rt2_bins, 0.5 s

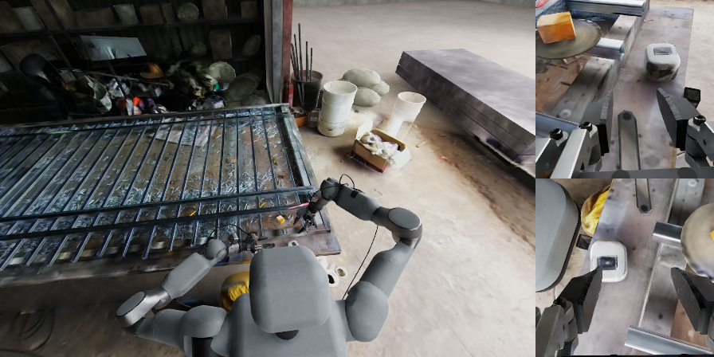R 484 -144 131, -16 51 -85, 96 29 0, 59. L 445 20 87, 30 -82 -48, -94 -35 1, 36. Camera -120 38 1153, 70 -4 -71, -9 -100 -3

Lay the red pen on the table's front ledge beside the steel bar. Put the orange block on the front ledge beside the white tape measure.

0 174 113 132 112 124 119 130 152 107 142 122 125 144 138
